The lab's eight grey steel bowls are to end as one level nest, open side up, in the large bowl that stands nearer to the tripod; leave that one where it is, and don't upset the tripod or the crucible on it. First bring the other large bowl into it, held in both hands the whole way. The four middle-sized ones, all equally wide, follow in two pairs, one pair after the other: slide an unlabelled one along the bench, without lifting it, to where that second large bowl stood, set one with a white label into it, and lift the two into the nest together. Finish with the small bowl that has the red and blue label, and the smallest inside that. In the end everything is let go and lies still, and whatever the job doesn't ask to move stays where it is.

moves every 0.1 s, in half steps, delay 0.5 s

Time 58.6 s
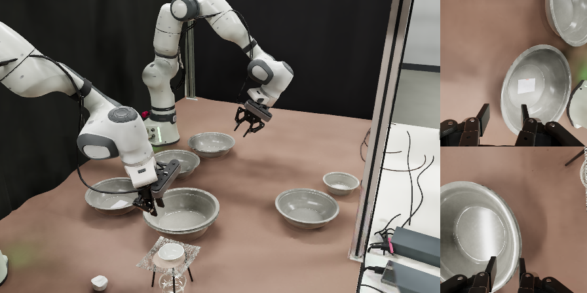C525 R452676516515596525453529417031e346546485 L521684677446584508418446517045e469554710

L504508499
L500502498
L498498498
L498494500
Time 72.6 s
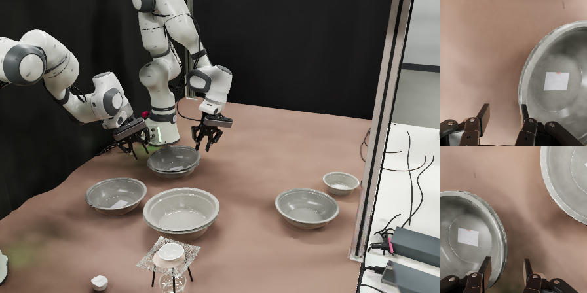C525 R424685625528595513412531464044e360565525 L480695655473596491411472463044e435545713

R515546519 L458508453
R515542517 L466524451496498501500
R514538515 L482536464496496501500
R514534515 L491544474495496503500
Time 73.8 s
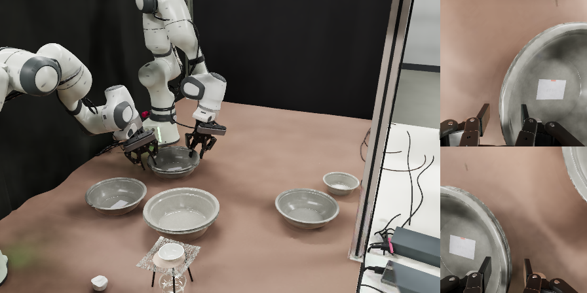C525 R428698628527596512412529464044e365573531 L474700650472596491412471463044e440546709

R500498498498500500480 L501502494498502502478
R501498494498502500484 L498502500500500502484
R501498494500502500484 L498500500500500502484
R501498494500502500484 L498500500500500502484
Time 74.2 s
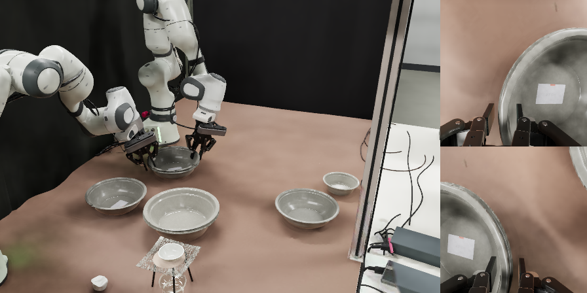C525 R429700629527596512412529463026e366575533 L474701648473596489412471462027e441546708

R501498494
R501498494
R501498494
R501498494
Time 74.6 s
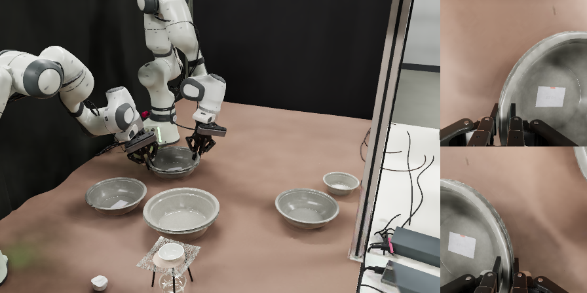C525 R429700630527595512412530462016e366575533 L474701647473596489412471463016e441546707

R501478494 L498480500
R499458494 L498462500
R499434494 L498436502
R499410496 L495412503
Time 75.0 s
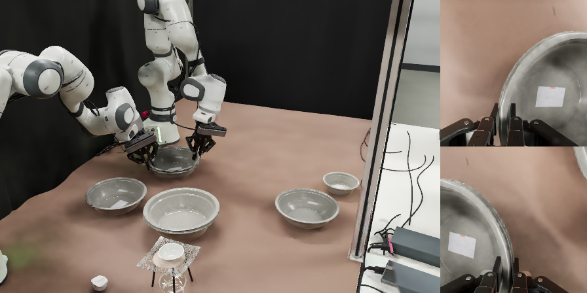C525 R429700629527595512412530462016e366575533 L474701647473596488412471464016e441546708

R498394500 L495396507
R496386501 L494390511
R496396501 L491398515505500495490
R496408501 L491410517507498495490
R498436502504496503490 L490438519507498495490
R498458502503496505490 L492462519509498496490
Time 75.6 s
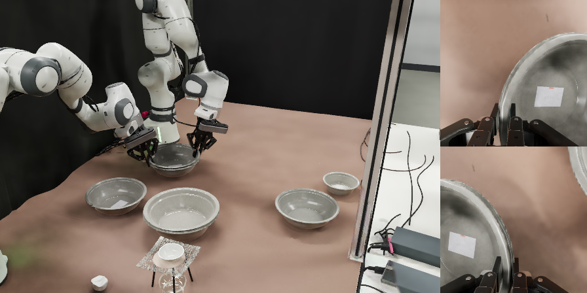C525 R430693629528595510412530463016e364572531 L475694645471595486412468464016e436545711

R498476502503496505490 L492480519509498498490
R500484502503496505490 L492490519509498498490
R500486500503496505490 L492492519509498498490
R500486500503496505490 L492492519509498498490
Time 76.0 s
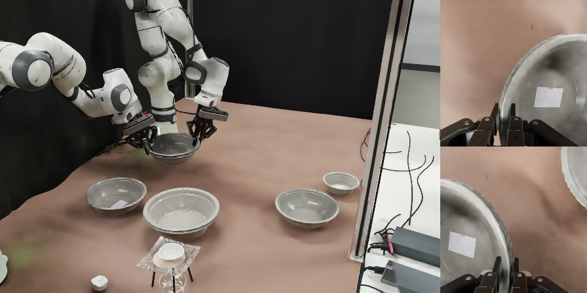C525 R429681629529595509412530465016e362568527 L475681644471595485412468465016e426544718

R500486500 L495492517507498497490
R502488500 L497492514505500497490
R502492498 L498496512
L496502509
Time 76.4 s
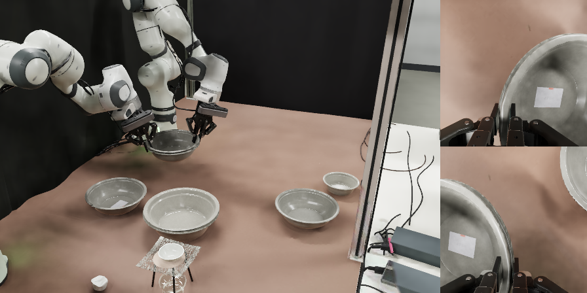C525 R429679629529595510412530464016e361567526 L475680645472595486412468465016e424545719

L497506507
R501502496 L497506507
R501502496 L497506506
R503502494 L499506504
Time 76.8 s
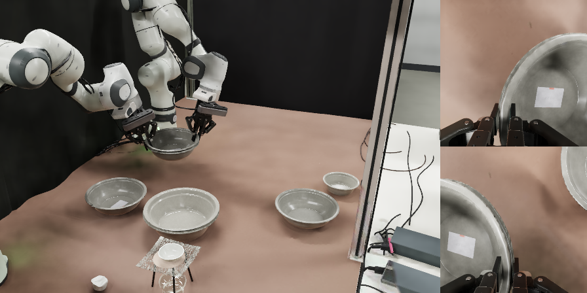C525 R429677629527596511412529463016e361566525 L474678646472595488412470463016e422545720

R503502494 L499506504
R503502494 L499506504
R503502496 L502504502
R503502496 L502504502
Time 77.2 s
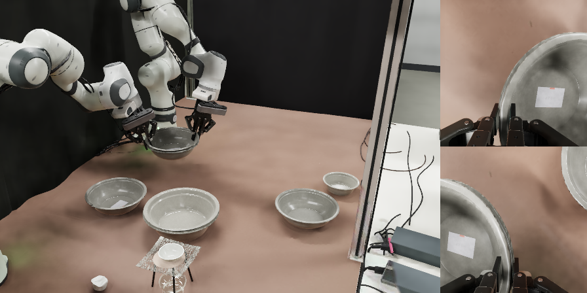C525 R429677629526596512412529463016e361566525 L474678646473596488412470463016e420545721

R505502497
R503500496
R503500496
R503500496
R503500496
R503500496
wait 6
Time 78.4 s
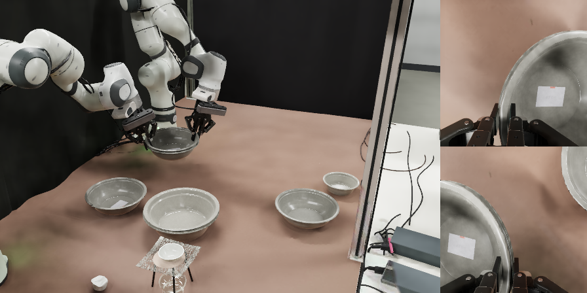C525 R429677629526596512412529463016e361566525 L474679647473596488412471463016e420545721

hold
R504496476500496498490 L501496482500496500490
R509494455500492498490 L504494466500492500490
R513492429498488500490 L506492446500486500490
R517488410498484500490 L507490432500484502490
R515488401498482500490 L506490424500482502490
R513488399500482502490 L503490421501482504490
R509488400500482502490 L498492422501482504490
R506488401499482504490 L496492422501484504490
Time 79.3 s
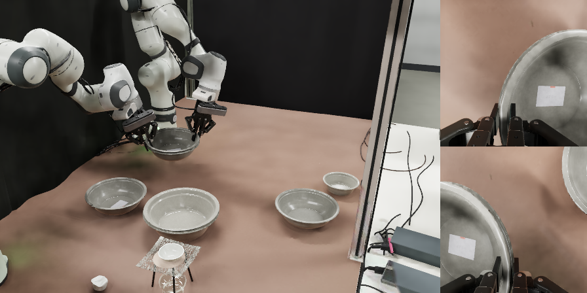C525 R430677627527596513412530462017e361565523 L474678645474596488412471462016e421545720

R508490404499482504490 L498494422501484504490
R508490404499482504490 L498494424501484504490
R510492406500482502490 L500494425501484504490
R512494407500482502490 L500494425503484505490
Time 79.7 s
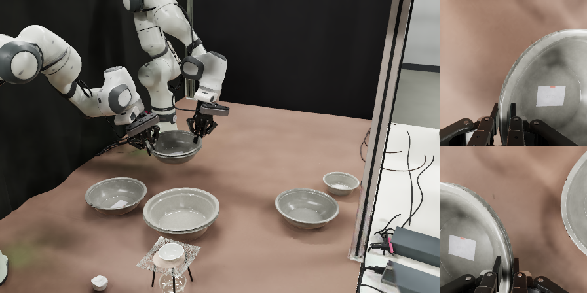C525 R434676613527595514416531456017e360560516 L477677636476596485415472455016e425545717

R511494408500482502490 L502494425504484503490
R511496408500482502490 L502496425504484503490
R513496409500480502490 L504496425502484502490
R513496409500480502490 L503496427502484502490
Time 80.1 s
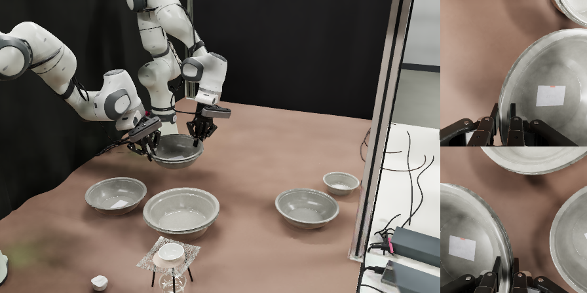C525 R437675598525595516420530448017e357554507 L477676624477596482420471448016e431545712

R513498409500480502490 L503498427502484502490
R513498411500482502490 L503498427502484502490
R513500411500482502490 L504498425502484502490
R515500411500482502490 L505498428504484503490
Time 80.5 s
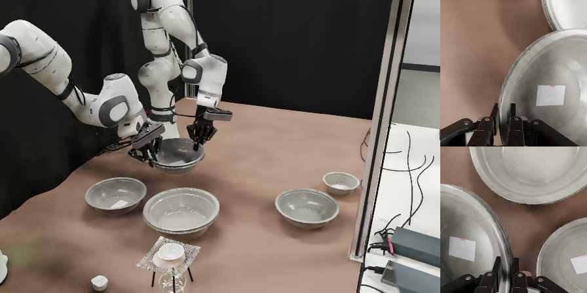C525 R440674586524595517424530443017e355552502 L478675615478596481424471442016e436545709

R515502409500480502490 L506498426504484503490
R517502410500480500490 L508500426502484502490
R517502410500480500490 L508500426502482500490
R519502410500480500490 L507500428502482500490
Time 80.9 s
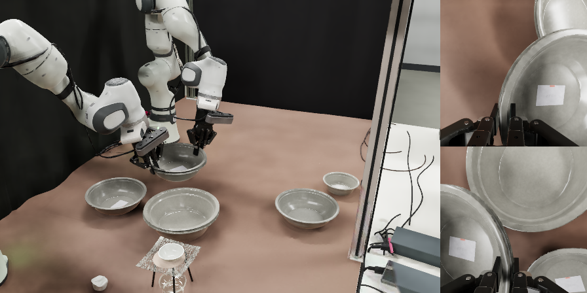C525 R443674571522596519429530436017e352549496 L478675604479595479429470436016e443547704

R519502410500480500490 L509500429502482500490
R521502410500480502490 L509498429502482502490
R521500410500480502490 L512500427504482503490
R523500411500480502490 L512500427504482503490
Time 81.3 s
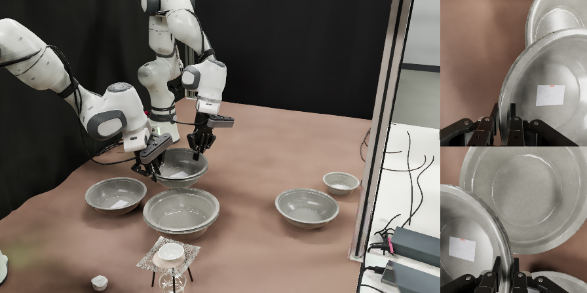C525 R446674559521596521433530432017e350548493 L479675595480595478434470431016e448549700

R523502411500480502490 L514500427504482501490
R523504411500480502490 L514502427504480501490
R524514415500480502490 L513512431504482501490
R524524417500480502490 L515522434504482501490
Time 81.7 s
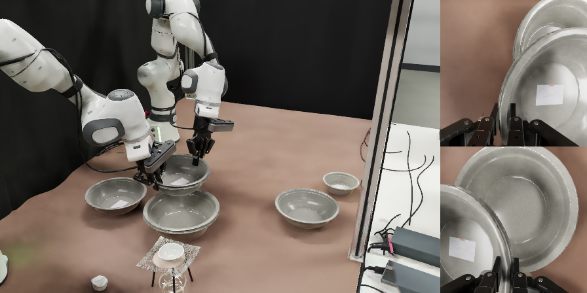C525 R449674546520595523439530426017e348547490 L479675584482595476440470426016e453552695

R521544433502482502490 L514542448504484501490
R520562449502484502490 L518560461504486499490
R518570469500488502490 L520566479504490499490
R519570485500490500490 L524566492504492499490
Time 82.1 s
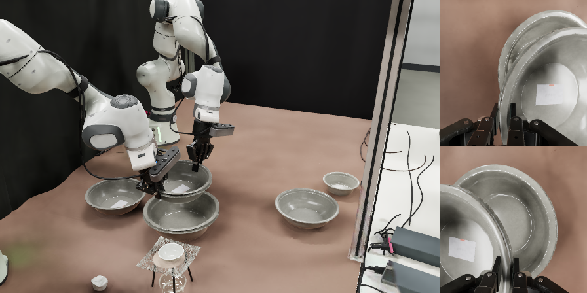C525 R452674533518595524445530422017e348547488 L479675573483595474445469422016e458556689

R521558496500492498490 L528552501505494497490
R522546500500492498490 L529540506505494497490
R522530502499492496490 L529524509505494497490
R522520504501492496490 L531512510505494497490
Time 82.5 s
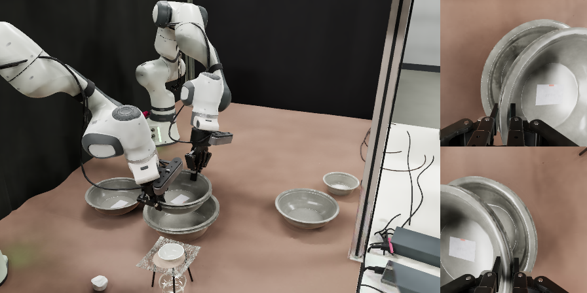C525 R453679523515596525449529419017e350548487 L477680564484595473450469419016e461561682

R521514506501492496490 L530504512505494495490
R521510506501494496490 L530502512505494495490
R521510506501494496515 L528502511505494495515
R521510506501494496515 L528502511505494497515
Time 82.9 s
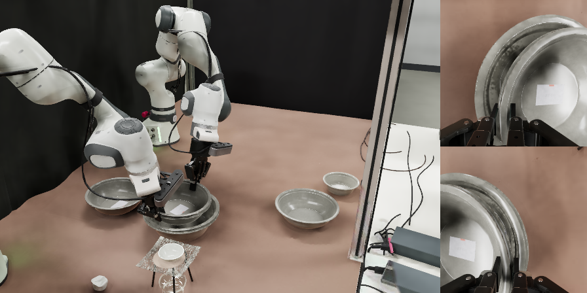C525 R453686521514596525449529419017e355549488 L477688563483595473451468419016e464565678

R517510505500494498515 L524502513505494497515
R514508513500492498507 L519498506502494498508
R510508524500492500500 L507492495
R505506529502494500500 L499492494
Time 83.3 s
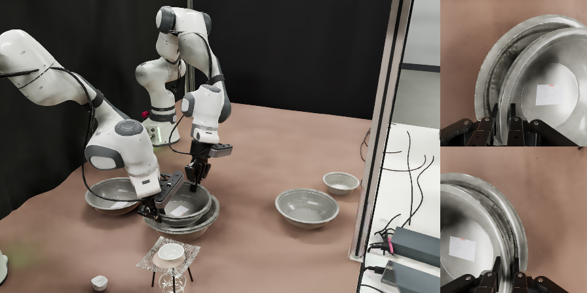C525 R454687521514596525450529418017e356550488 L478689563483595473451468419016e464565678

R502504523 L496492491
R499502514 L497492493
R499500506 L501494494
L503498496
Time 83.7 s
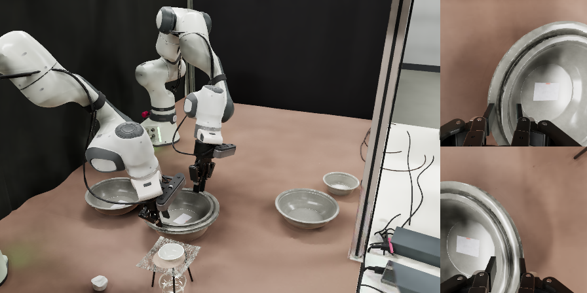C525 R455687518515596525451529418032e358550487 L481690565485596475452471418031e464565678

hold
R495480495 L504484503
R492462490 L505466507
R487438483 L508442514
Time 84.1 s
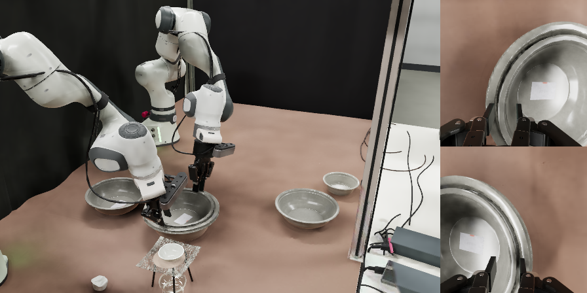C525 R456688522514596526453530417032e359551488 L480689565485596475452471417031e464565678

R480418476 L510426520
R475416473 L510424524
R471420472 L506432523
R470446476 L498456520
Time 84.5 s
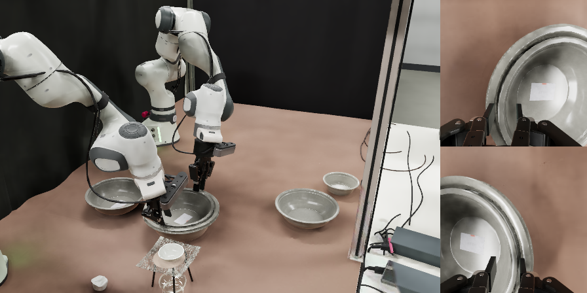C525 R456688522515595526453530417032e359551488 L481688564486596475452471417031e463564678

R469470480495502505500 L491480515
R471490480495504505500 L488498512497502506500
R473498483495504505500 L486506510497502506500
R475500483497504506500 L488506510497502506500
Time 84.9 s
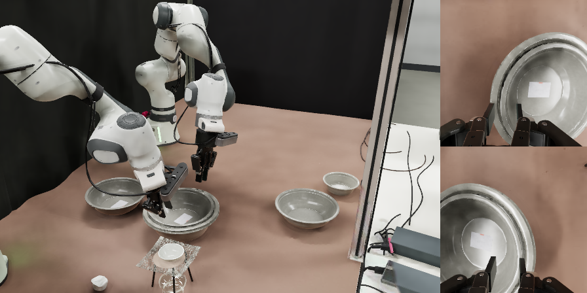C525 R457679521516595527454532417032e354549487 L484679566487596475452472417031e461561682

R477498483497504506500 L490504508497502506500
R480496486 L493502507
R486494489 L497500504
R491494492
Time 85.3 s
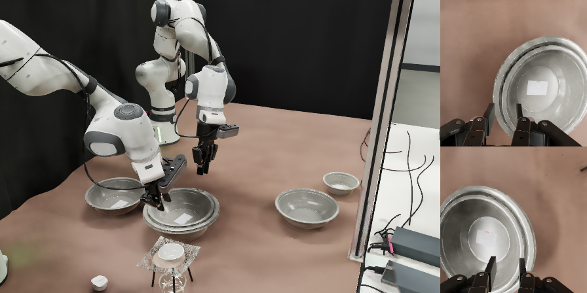C525 R457674520516595527454532417032e349547485 L484674567488596475453473416031e459558684

R497496495
L501498496
hold
R504502501
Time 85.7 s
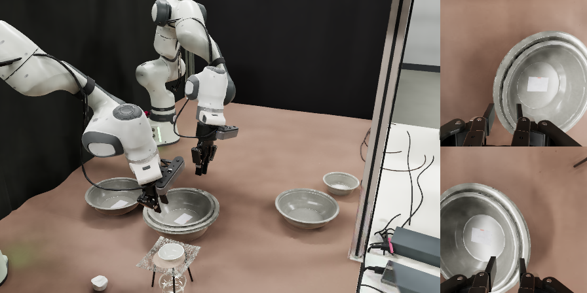C525 R454674519514595526453530417032e348547485 L483675568485596475453471416031e459558685

R504504503
R504504503
R504504503
R504502503
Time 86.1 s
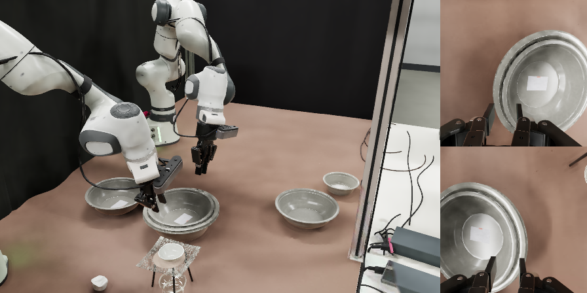C525 R453673518514596526452530417032e346546485 L483674568485596475453470417031e459558685

R504502503
R504502503
R504502503 L522504504500498500513
R504502503 L543506508500494500513
R504502503 L569508513500490500511
R504502503 L587510514500488500500
R504500503 L595512514500488500500
R504500503 L594512510500488500500
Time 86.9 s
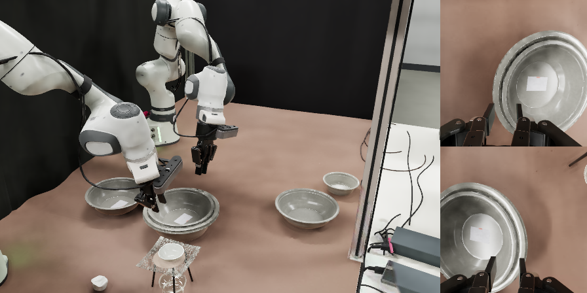C525 R453673518514596526452530417032e346546485 L483674568485595474453470417032e459558686

R504500501 L593512503500488502500
R504500501 L592514499500488502500
L594516499499488504500
L594518499499488504500
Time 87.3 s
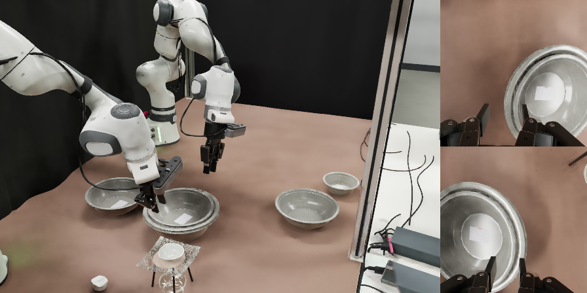C525 R453674518514596526452529417032e346546485 L492675571487596474457471415045e461558686

L596518500499488504500
L595518502501488504500
L593518501501488504500
L593518501501488504500
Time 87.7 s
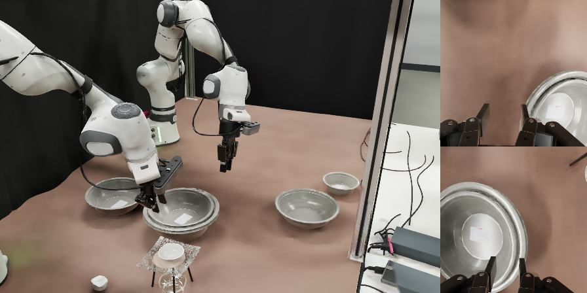C525 R453674518514596526452529417032e347546485 L508676575491596473464471411045e465560687

L593518503503488505500
L593518505503488505500
L595518506503488505500
L595520506503488507500
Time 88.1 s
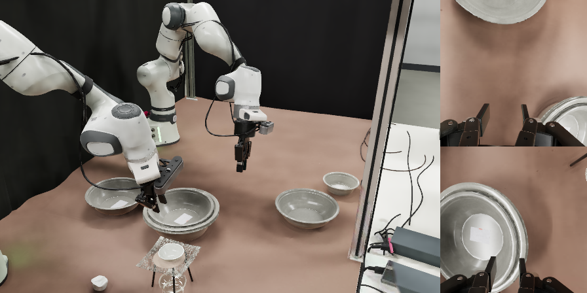C525 R454674518514596526452529417032e347547485 L522677578493595471471470409045e469562687

L595520506503488507500
L597522506503488507500
L597522506503488505500
L597522506503488505500
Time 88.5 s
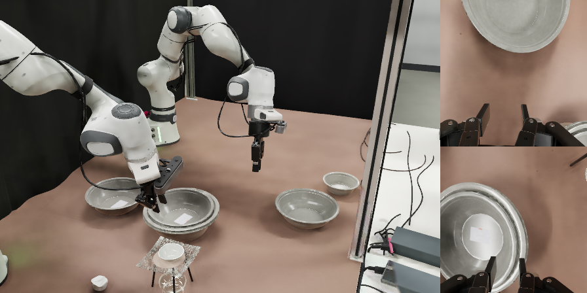C525 R454674518514596526452529417032e347547485 L534678580495595470476470408045e474565686

L595524506503488505500
L593524505503488505500
L569522501503490505500
L561520499503490507500
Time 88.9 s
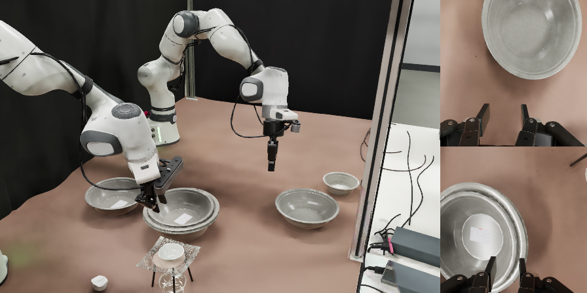C525 R454674518514596526452529417032e347547485 L548679583497595470483469406045e479569686

L553520500505492507500
L551518499505492505500
L547518501505492505500
L535518498505492505500
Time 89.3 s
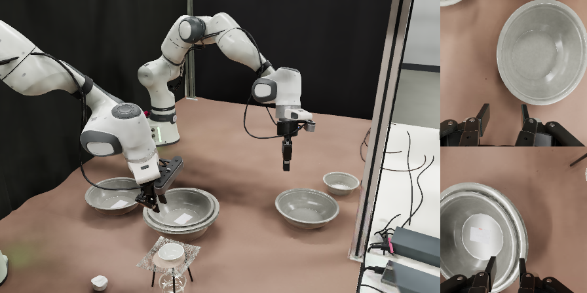C525 R454674518514596526452529417032e347547485 L561680585499595469488469406045e483574685

L529518499505494505500
L526518501505494505500
L526518503505494505500
L526518503505494505500
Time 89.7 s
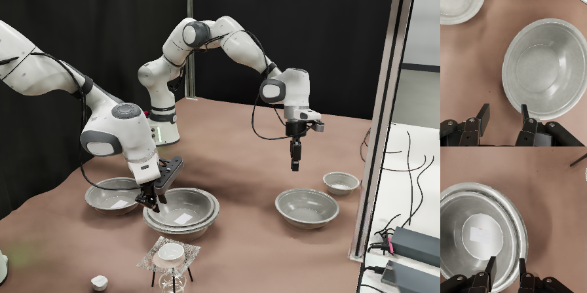C525 R454674518514596526452529417032e347547485 L568681586500595469492469405045e487578684

L526518503505494505500
L526518503505494505500
L520518502505496505500
L516518503505496505500
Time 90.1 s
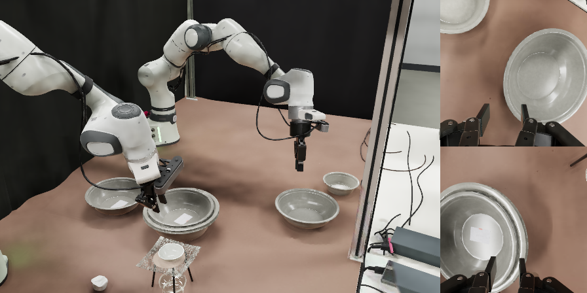C525 R454674518514596526452529417032e347547485 L572681586500595469494469405045e488581684

L510518502506498503500
L508516501506498503500
L506516501506498503500
L506516501506498503500
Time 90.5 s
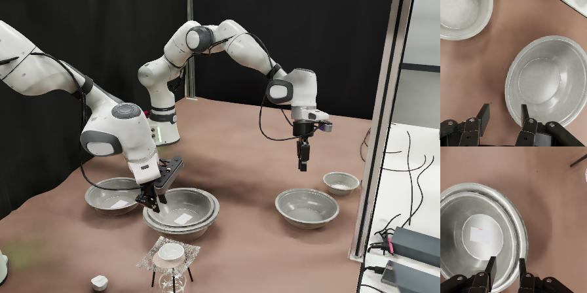C525 R454674518514596526452529417032e347547485 L575681587500595469495469405045e489582683

L506514501
L506512501
L504506501
hold
